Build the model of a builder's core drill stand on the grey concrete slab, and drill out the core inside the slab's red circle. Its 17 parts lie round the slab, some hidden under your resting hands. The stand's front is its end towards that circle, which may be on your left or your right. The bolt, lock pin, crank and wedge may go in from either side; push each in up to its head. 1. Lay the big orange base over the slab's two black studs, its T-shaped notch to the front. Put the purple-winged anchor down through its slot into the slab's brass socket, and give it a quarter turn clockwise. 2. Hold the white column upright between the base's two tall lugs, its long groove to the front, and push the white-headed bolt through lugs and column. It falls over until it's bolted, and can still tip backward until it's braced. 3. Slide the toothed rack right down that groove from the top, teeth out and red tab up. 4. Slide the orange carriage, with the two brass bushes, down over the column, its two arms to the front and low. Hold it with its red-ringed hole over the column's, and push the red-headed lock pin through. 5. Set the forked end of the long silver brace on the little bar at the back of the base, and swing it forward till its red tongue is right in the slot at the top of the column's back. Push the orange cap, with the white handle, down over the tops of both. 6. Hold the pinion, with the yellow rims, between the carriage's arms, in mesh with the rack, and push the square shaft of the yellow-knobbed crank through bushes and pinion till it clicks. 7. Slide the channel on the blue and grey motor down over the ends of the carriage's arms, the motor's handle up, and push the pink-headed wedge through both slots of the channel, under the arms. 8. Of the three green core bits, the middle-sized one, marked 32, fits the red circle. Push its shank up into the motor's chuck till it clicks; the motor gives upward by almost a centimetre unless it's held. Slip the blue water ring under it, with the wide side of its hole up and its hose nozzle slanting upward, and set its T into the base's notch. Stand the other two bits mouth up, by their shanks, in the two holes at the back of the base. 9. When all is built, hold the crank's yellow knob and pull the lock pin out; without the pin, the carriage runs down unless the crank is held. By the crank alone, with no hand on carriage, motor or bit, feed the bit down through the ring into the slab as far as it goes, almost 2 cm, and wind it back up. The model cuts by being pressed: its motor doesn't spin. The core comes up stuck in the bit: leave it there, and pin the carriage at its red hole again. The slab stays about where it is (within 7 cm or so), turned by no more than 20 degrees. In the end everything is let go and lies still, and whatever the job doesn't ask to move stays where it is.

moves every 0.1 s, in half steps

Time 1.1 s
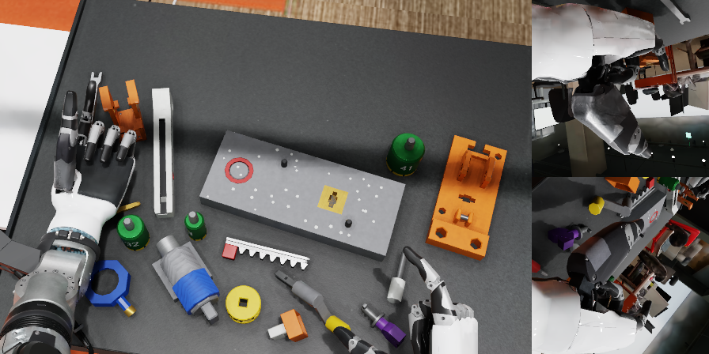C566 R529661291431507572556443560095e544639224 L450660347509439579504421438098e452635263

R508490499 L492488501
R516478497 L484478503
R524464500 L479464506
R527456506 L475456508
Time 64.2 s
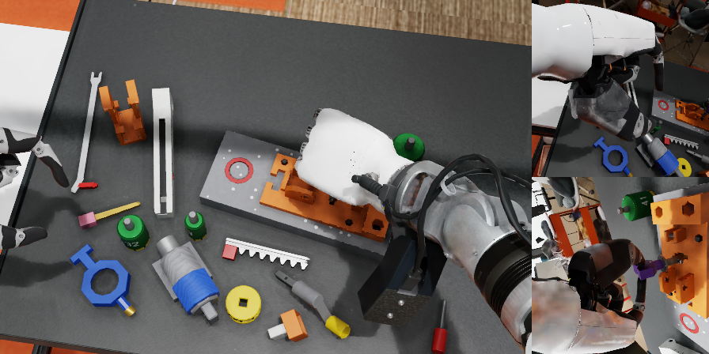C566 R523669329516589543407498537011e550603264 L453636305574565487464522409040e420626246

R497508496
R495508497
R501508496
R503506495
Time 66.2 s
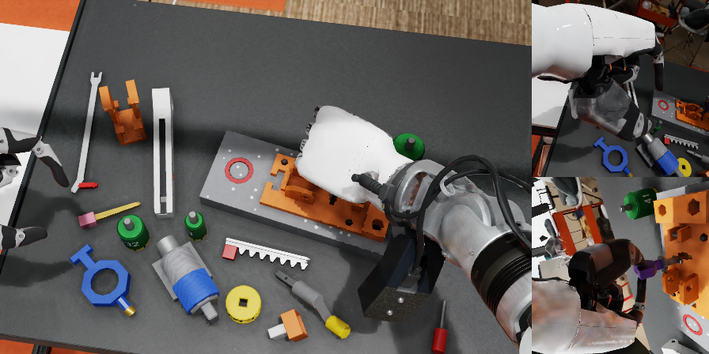C566 R522669330516587546407498537011e550604264 L453636305574565486464522409040e420626246

R500512490505498495494
R500510490507498495494
R500510490507498495494
R500510490507498495494
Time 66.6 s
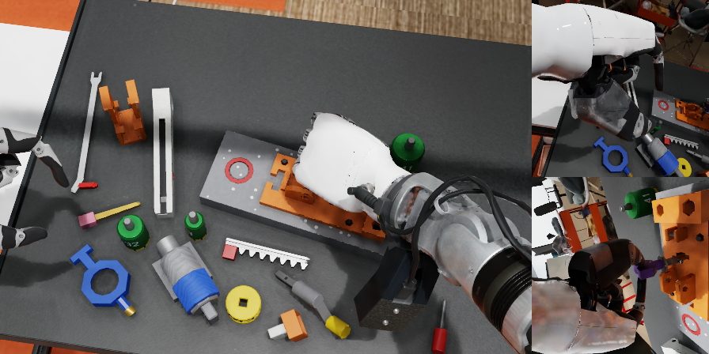C566 R522669330517585550407497537011e551604263 L453636305574565486464522409040e420626246

R500510490507498495494
R500512490505498495494
R500512490505498495494
R502512489507500493494
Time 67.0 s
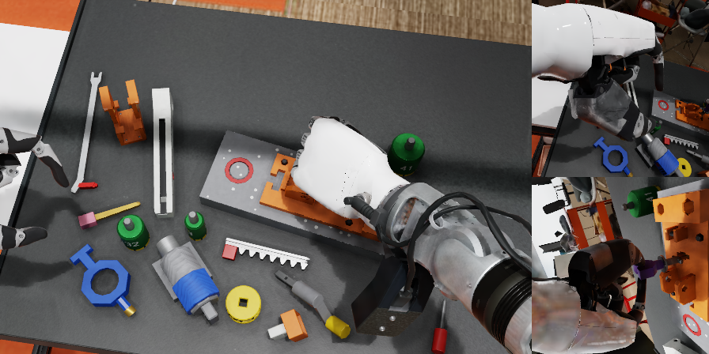C566 R522669329518582554407497537011e552605262 L453636305574565486464522409040e420626246

R502512488507500493494
R500512488507498495494
R500512488507498495494
R502514486507498495494
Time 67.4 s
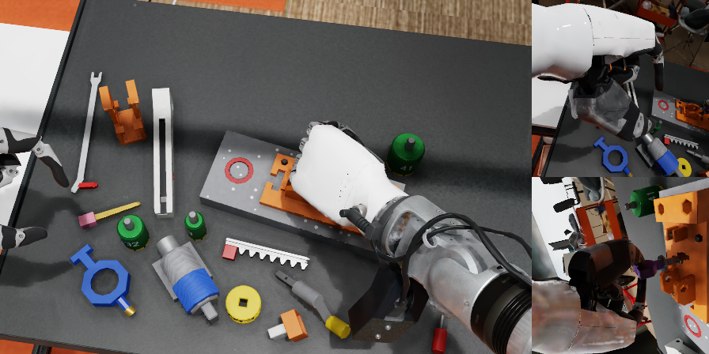C566 R522669329520579559407496537011e553606260 L453636305574565486464522409040e420626246

R500514486505498493494
R500514486505498493494
R499514484505498493494
R499514484507498495494
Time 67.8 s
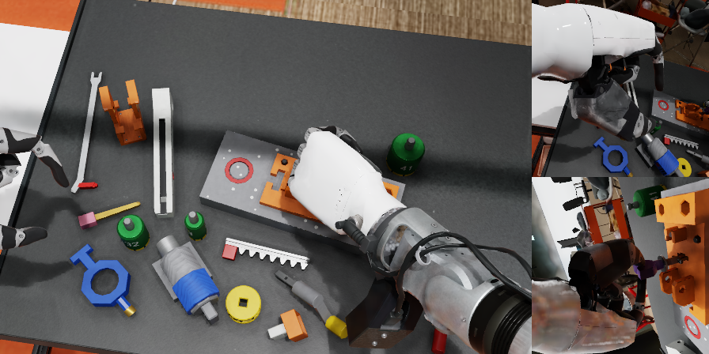C566 R522669328522575562407496537011e554607260 L453636305574565486464522409040e420626246

R499514484507498495494
R499516484505498495494
R499516484505498493494
R499516484505498493494
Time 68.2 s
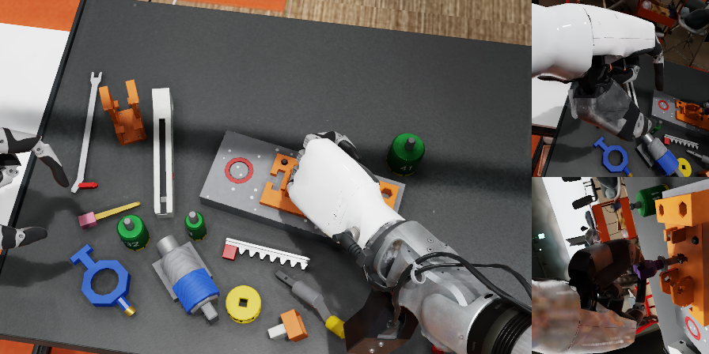C566 R522669328524571566407496537011e554608259 L453636305574565486464522409040e420626246

R500516486503496495494
R498514486
R496516487
R496516487
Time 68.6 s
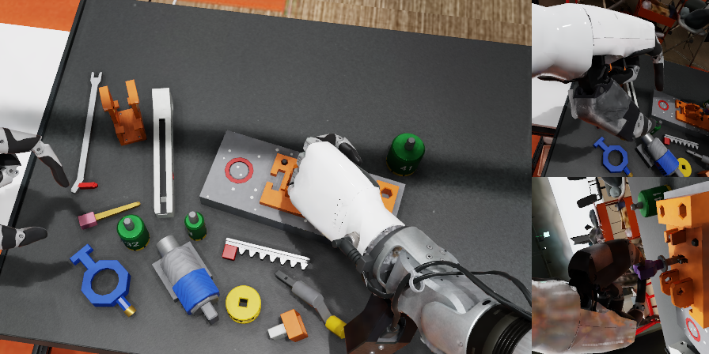C566 R522669328524569568407496537011e555609258 L453636305574565486464522409040e420626246

R498516486
R496516487
R496514488
R498514488494500499494
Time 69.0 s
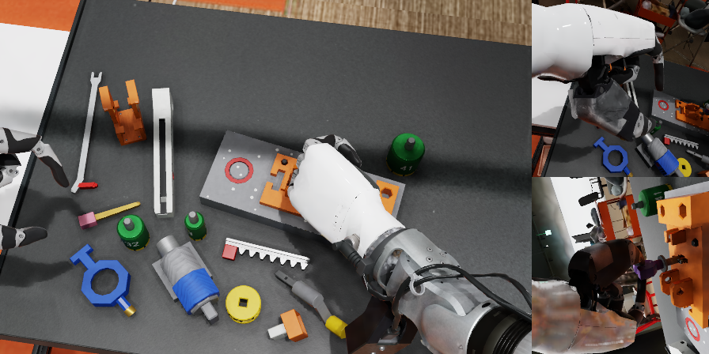C566 R522669328524569569407496536011e555609258 L453636305574565487464522409040e420626246

R498512490
R498512490
R499512492
R497510492
R499510492
R499510492
R499510492
R499510492
R499510492
R499510492
R499510492
R499510492
R497508492
R497502496498498498494
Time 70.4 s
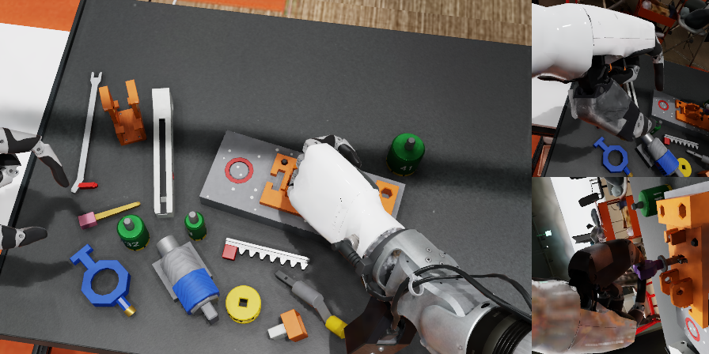C566 R522669327524569569407496536011e555609258 L453636305574565487464522409040e420626246

R498496498500498500494
R498492502
R499486506502500502494
R501486508491500506494
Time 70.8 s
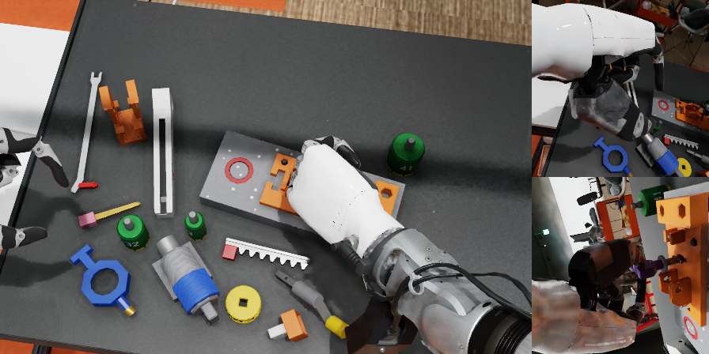C566 R522669327523570568406497535011e555608258 L453636305574565487464522409040e420626246

R506486509479500510494
R508488513469502511494
R511488514466504514494
R511488514466504514494
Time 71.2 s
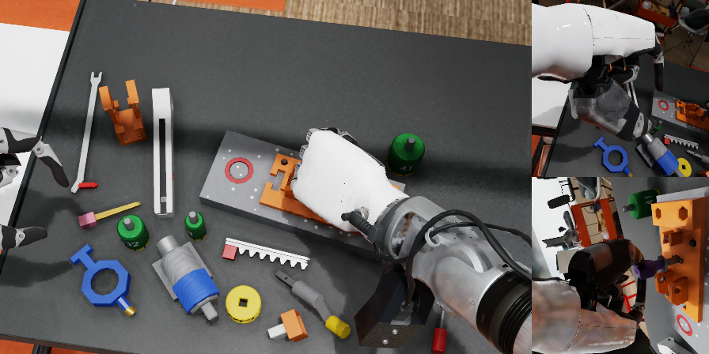C566 R522670327519582553406500534011e554604261 L453636305574565487464522409040e420626246

R511486514468504513494
R511486514481504509494
R506486513493504507494
R506484513501504504494
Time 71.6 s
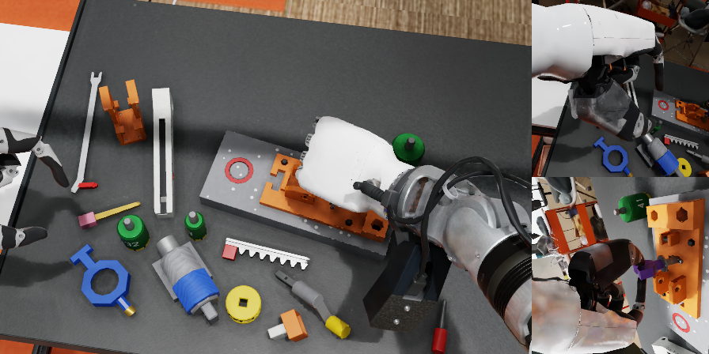C566 R523670327515589542406500534011e551602264 L453636305574565487464522409040e420626246

R507484515
R507484515504504501494
R507484515506504501494
R507486515506504501494
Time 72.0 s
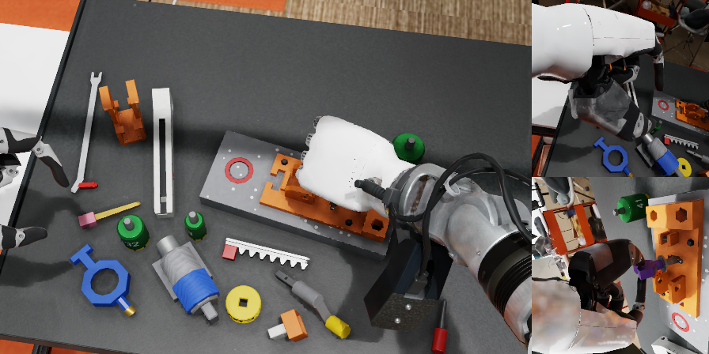C566 R523670327515590541406500534011e550602264 L453636305574565487464522409040e420626246

R504486513506504501494
R504488513504504501494
R504488512
R504490510
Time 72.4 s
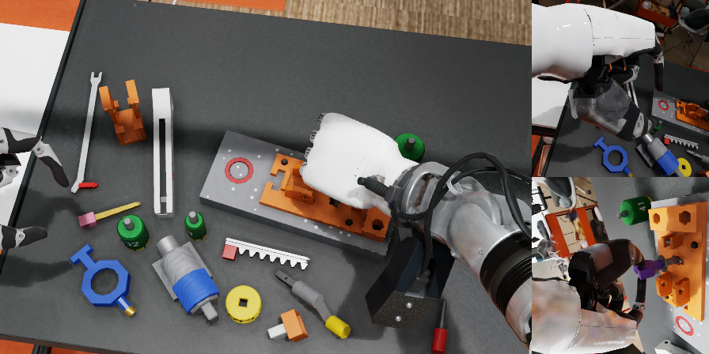C566 R524669328516590541407500536011e551602264 L453636305574565487464522409040e420626246

R497492507
R493494505
R492494503
R492496501
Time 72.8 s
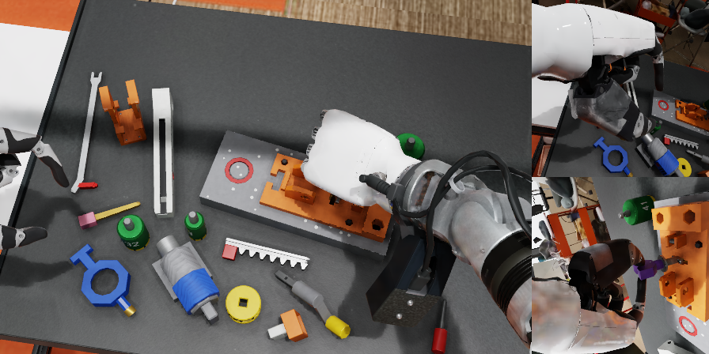C566 R524669328516589542407499536011e551602264 L453636305574565487464522409040e420626246

R494498501
hold
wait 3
R500498498
R500496498500498500494
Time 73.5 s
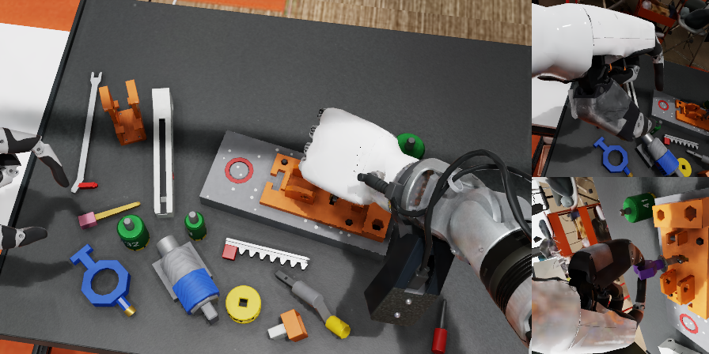C566 R523668329515589543407499536011e550602264 L453636305574565487464522409040e420626246

R500498498
R502502500
R504504501
R504506501
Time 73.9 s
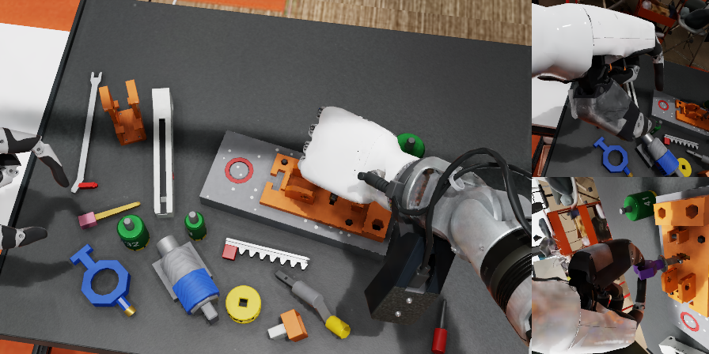C566 R523668329514589543407498536011e550602264 L453636305574565487464522409040e420626246

R504508497
R503510495
R503512493
R505514493
R505514493
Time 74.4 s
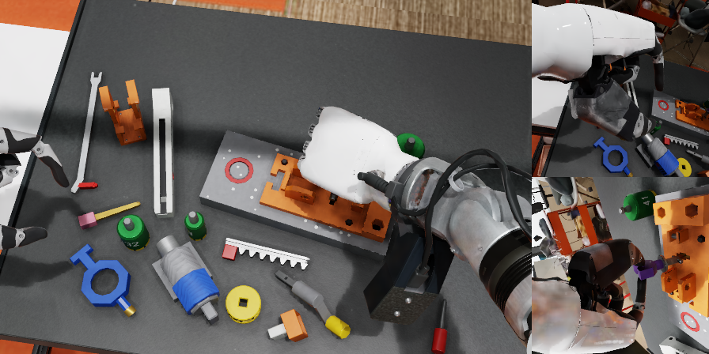C566 R523668329514589543407498536011e550602264 L453636305574565487464522409040e420626246

R505514493
R503512495
R501512496
R501512496
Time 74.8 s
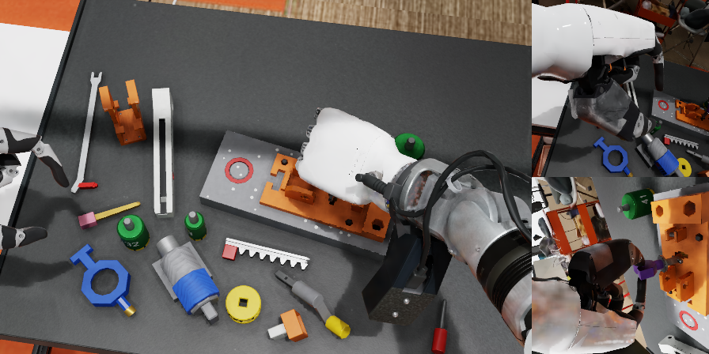C566 R522668329514589543406497535011e550603264 L453636305574565487464522409040e420626246

R503510495
R503510495
R503510495
R501510496
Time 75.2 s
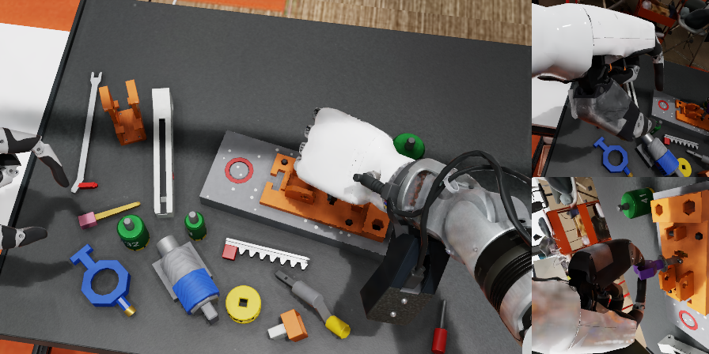C566 R522669329514589543406497535011e550603264 L453636305574565487464522409040e420626246

R501510496
R503510495
R508510497
R510510496
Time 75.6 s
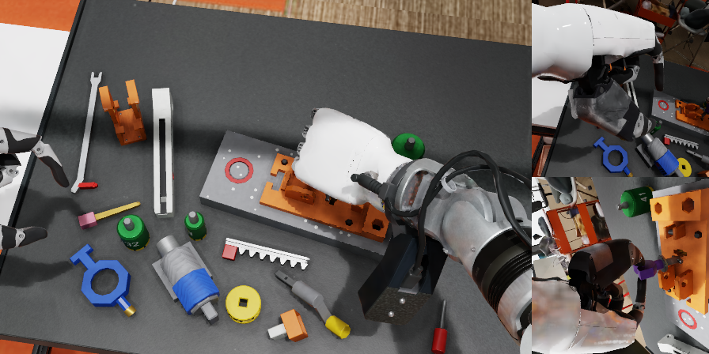C566 R522669329514589543406498535011e549603264 L453636305574565487464522409040e420626246

R511510494
R511510492
R511512492
R509512494
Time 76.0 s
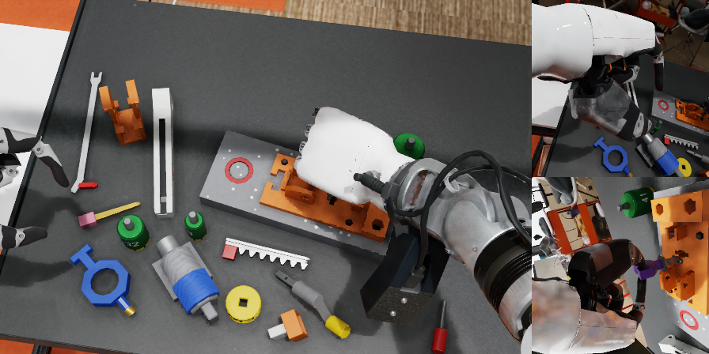C566 R522669329514589544407497535011e550603264 L453636305574565487464522409040e420626246

R510512496
R508512497
R506510497
R506510497
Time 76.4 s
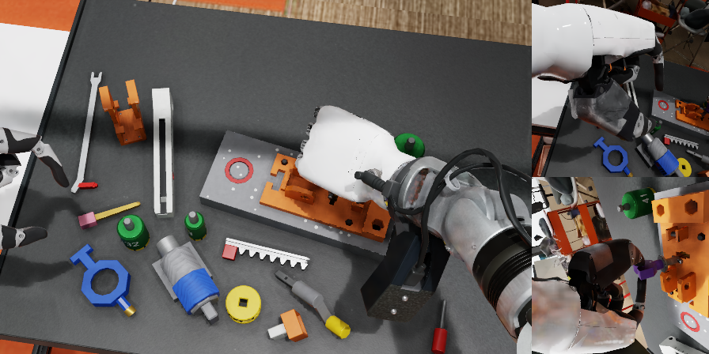C566 R522669330514589543407497536011e549603265 L453636305574565487464522409040e420626246

R506510499
R506510499
R506508499
R506508497502500498494
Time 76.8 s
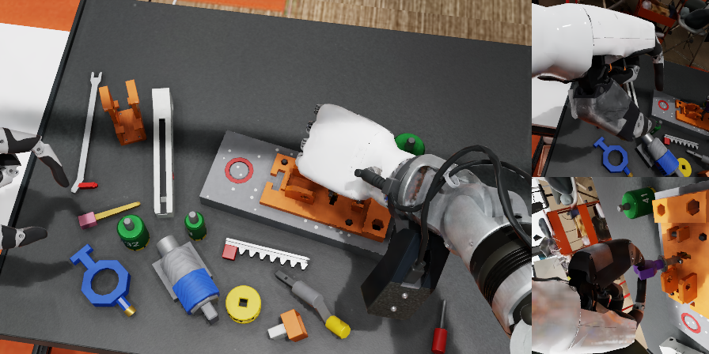C566 R522669331514589543407497536011e548603265 L453636305574565487464522409040e420626246

R503510493503500495494
R503508491507500495494
R505510491507500495494
R505510491507500495494
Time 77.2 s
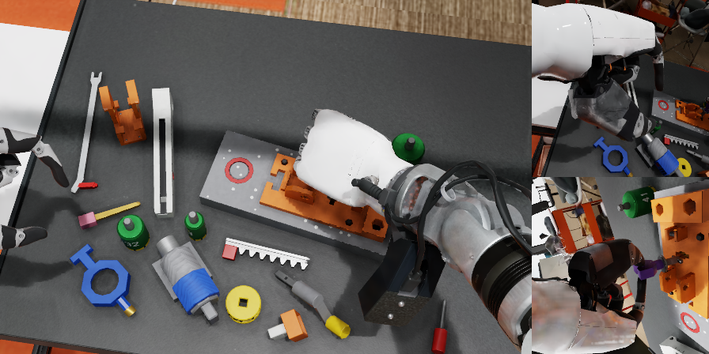C566 R522669330515587547407497536011e550604264 L453636305574565487464522409040e420626246

R503510491507500495494
R505510491507500493494
R505510491507500493494
R504510489505498493494
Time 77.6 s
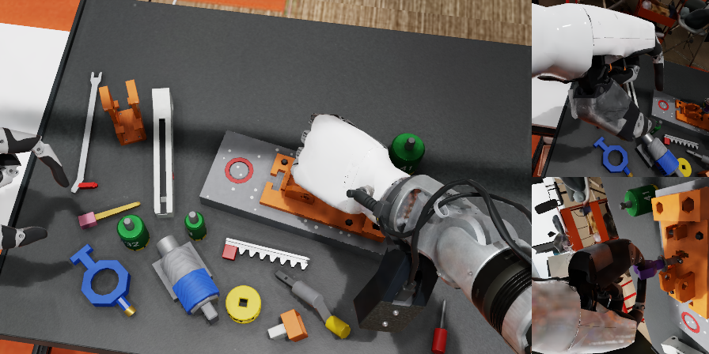C566 R522669329516584551407496536011e551604263 L453636305574565487464522409040e420626246

R504512489505498495494
R504512489507500495494
R504512489507500495494
R504512489507500493494
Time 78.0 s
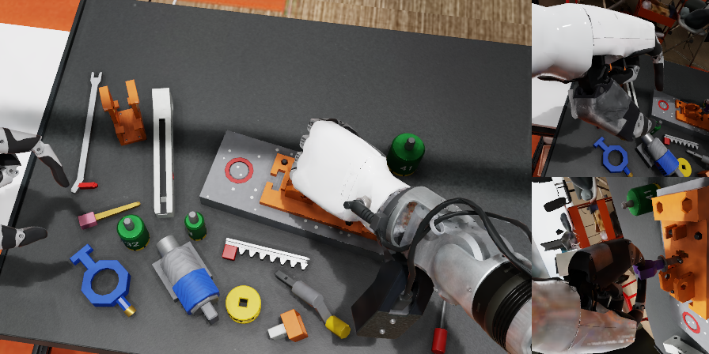C566 R521669329517581555407496535011e553605261 L453636305574565487464522409040e420626246

R504512487507500493494
R504514487507500493494
R504514487507500493494
R504514487505498493494
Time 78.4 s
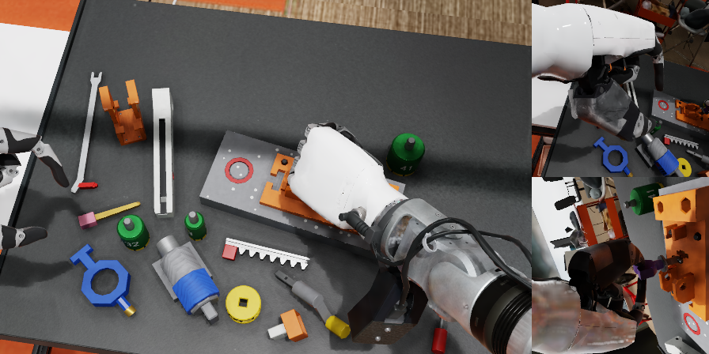C566 R521669329519578560407496536011e553606260 L453636305574565487464522409040e420626246

R504514485505498493494
R504516485505500493494
R504514485507500495494
R504514485507500493494
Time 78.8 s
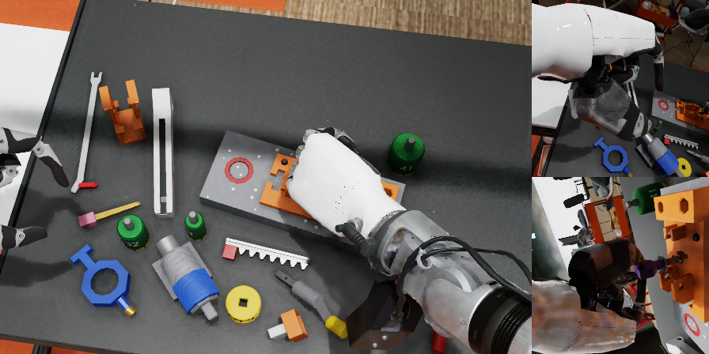C566 R521669328521574564407495536011e554607260 L453636305574565487464522409040e420626246

R503516483505498493494
R503516483505498493494
R501516484505498493494
R502516486
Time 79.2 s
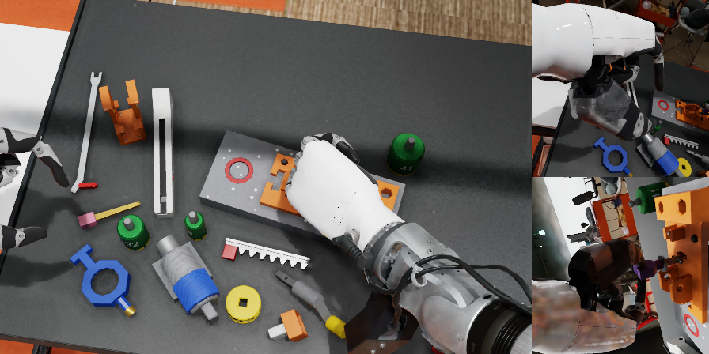C566 R521669328522571567406496535011e554608259 L453636305574565487464522409040e420626246

R504516487
R504516487
R502516486
R502516486
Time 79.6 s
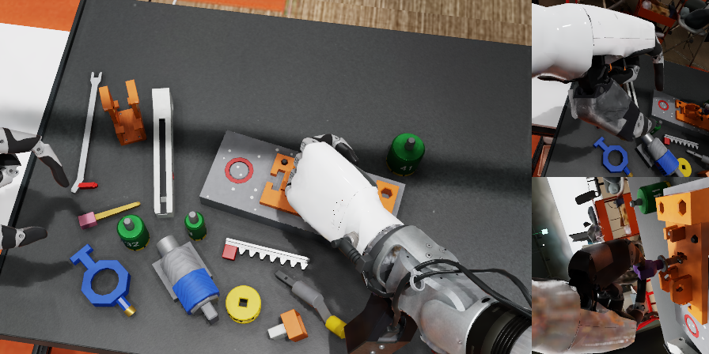C566 R521669327522570568406496535011e554609259 L453636305574565487464522409040e420626246

R502516488
R502514489
R502514489
R502514489
R503512491
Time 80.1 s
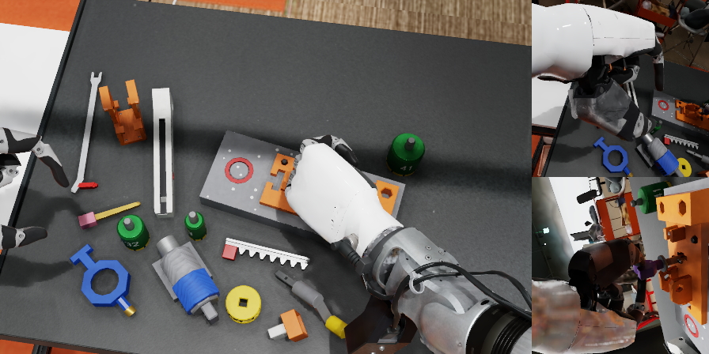C566 R521669327522569569406496535011e554609259 L453636305574565487464522409040e420626246

R501510492
R501510492
R501510494
R501508494
R501508494
R499508494
R499508494
R499508494
R499508494
R499508494
R499508494
R499508494
R497502496498500500494
R498494500500500502494
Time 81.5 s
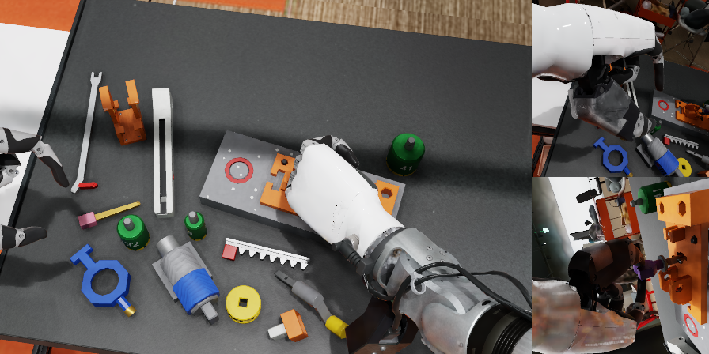C566 R521669327522569569406496534011e555609258 L453636305574565487464522409040e420626246

R494490503
R493484507504498501494
R498484511491498506494
R502486512479500510494
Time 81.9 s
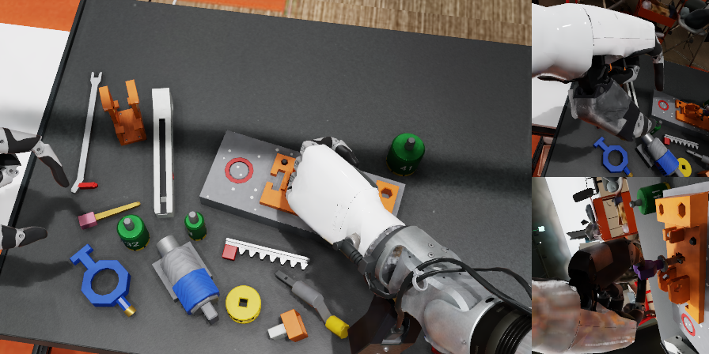C566 R521669327521572566406498533011e555607259 L453636305574565487464522409040e420626246

R506488513470502513494
R509488515468504513494
R509488515466504514494
R509486517466504516494
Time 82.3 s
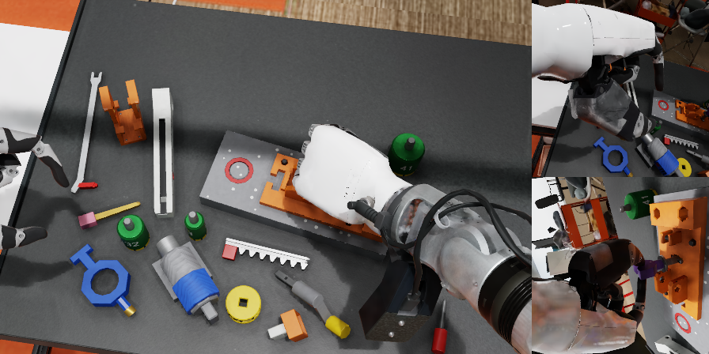C566 R522670327517586549406499533011e553603262 L453636305574565487464522409040e420626246

R509484515480506511494
R506484513493506507494
R502482514
R503484516
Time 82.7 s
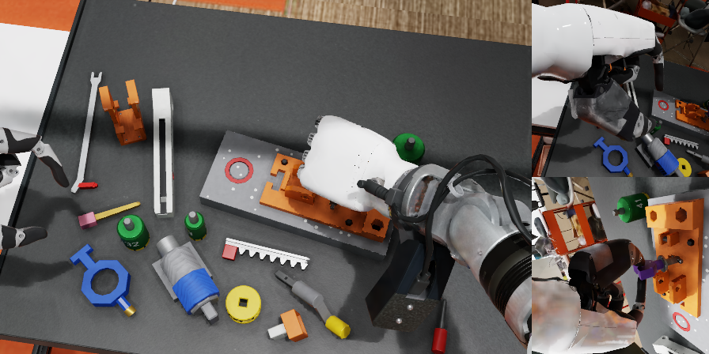C566 R523670327514590542406498534011e550602264 L453636305574565487464522409040e420626246

R501484516
R501482516506502501494
R501484516506502501494
R501486516
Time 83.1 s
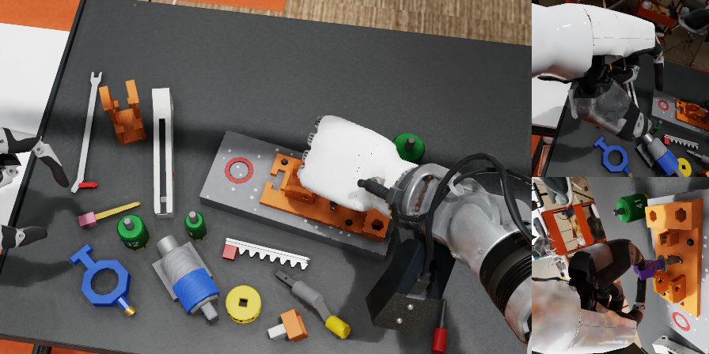C566 R523670327514590541406499535011e550602264 L453636305574565487464522409040e420626246

R502486514
R502488514
R502488512
R502490510
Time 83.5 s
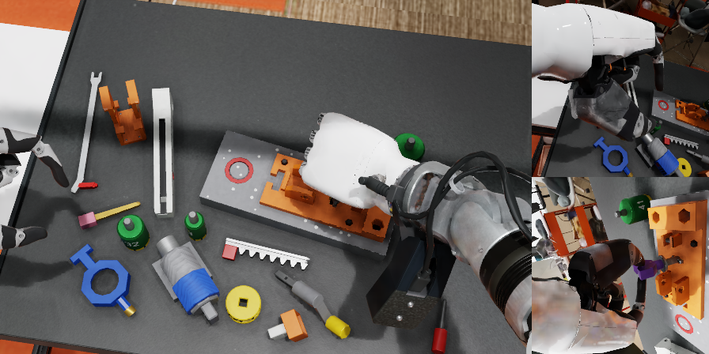C566 R524669328515590541407499536011e550602264 L453636305574565487464522409040e420626246

R499492506
R492494503
R492496501
R492496501
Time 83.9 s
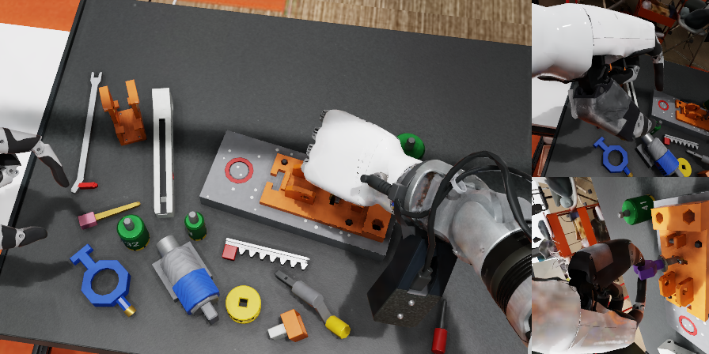C566 R524669328515589542407499536011e550602264 L453636305574565487464522409040e420626246

R494498501
hold
hold
hold
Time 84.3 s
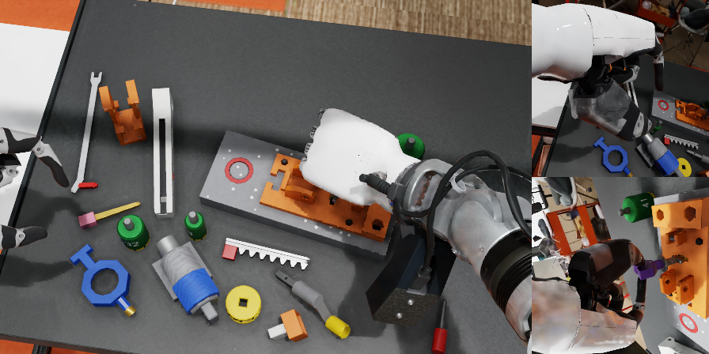C566 R523668329514589543407498536011e550602264 L453636305574565487464522409040e420626246

hold
R498502500
R498502502
R497502505
R499502504
hold
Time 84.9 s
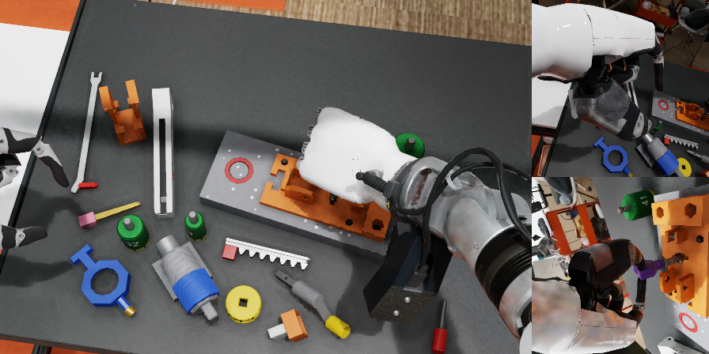C566 R523669329514589543406498535011e549602265 L453636305574565487464522409040e420626246

hold
hold
hold
R500502500500498502494
R500504498
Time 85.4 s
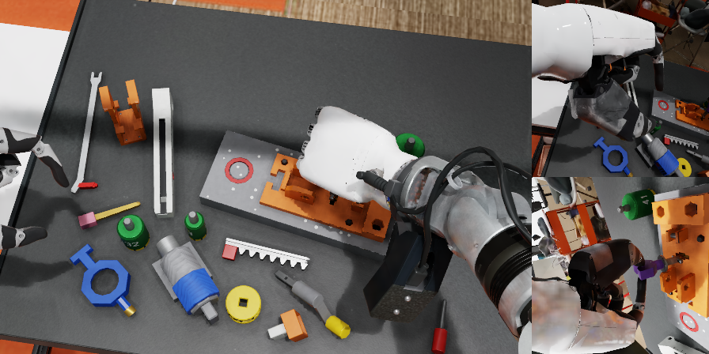C566 R523668330514589543406497535011e549602265 L453636305574565486464522409040e420626246

R500508498
R501512496
R504512497
R506512497
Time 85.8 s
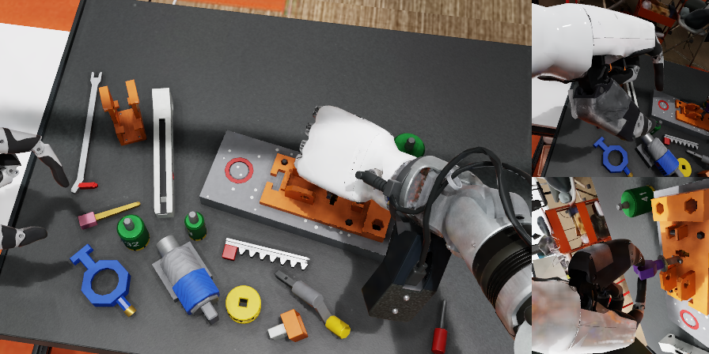C566 R522669330513589544406496535011e549603265 L453636305574565486464522409040e420626246

R508514497
R507516495
R505512495
R505510495
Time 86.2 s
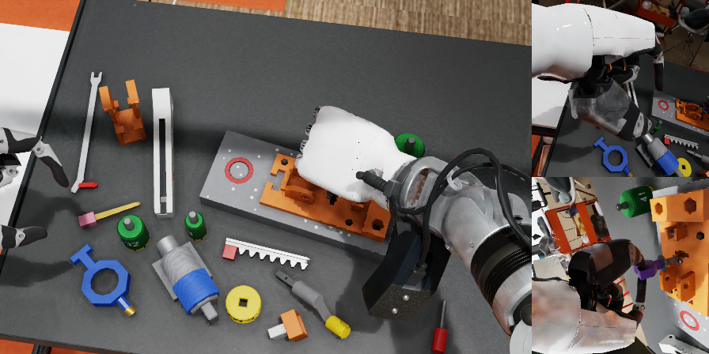C566 R522669330512589544406496535011e548604265 L453636305574565487464522409040e420626246

R505510495
R507510495
R507510495
R505510493
R505510495
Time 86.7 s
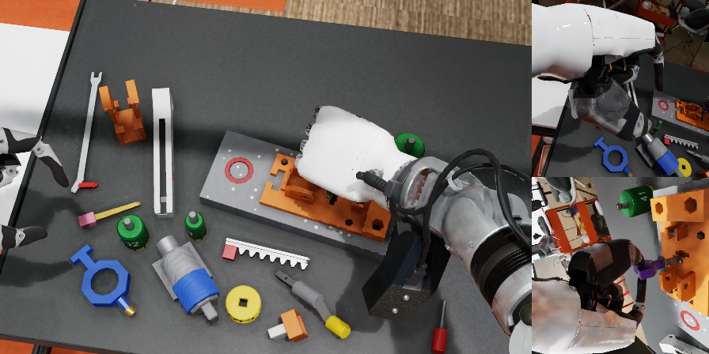C566 R522669330512589544406495535011e548604265 L453636305574565487464522409040e420626246

R505508495
R505508495
R503508493
R503508495
R503506495
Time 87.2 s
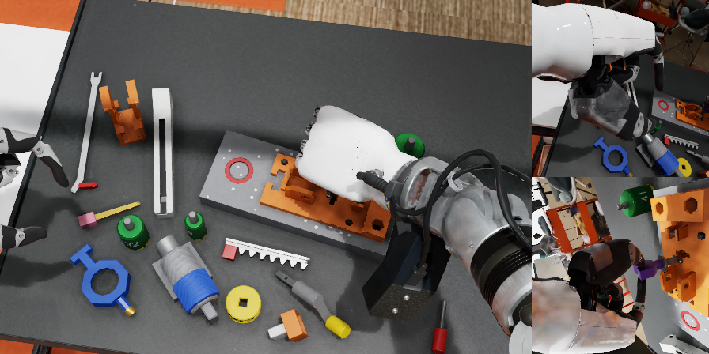C566 R522669330512589544406495535011e548604265 L453636305574565487464522409040e420626246

R503506495
R501506496
R501504496
R501504496
R501504496
R501504496
R501504496
R501504496
R501504496
R502504498
R500504498
R502504498
R502504498
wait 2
R500504498
R500502498
R501498496
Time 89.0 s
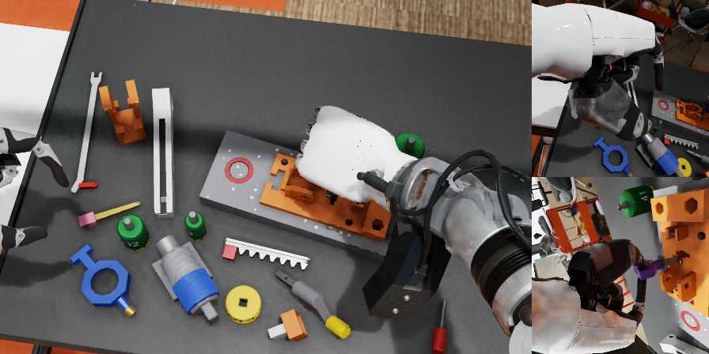C566 R522669330512589545406495535011e548604265 L453636305574565487464522409040e420626246

R501492492
R501492494
R498494498
R497490509
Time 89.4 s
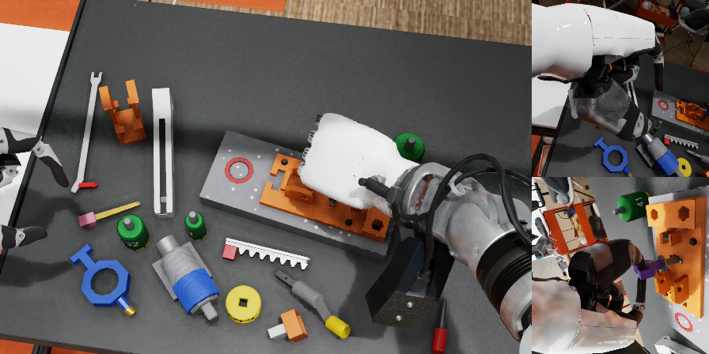C566 R523670328513590542406497535011e550603264 L453636305574565487464522409040e420626246

R497492509
R497494509
R497496509
R497496509
R497496507
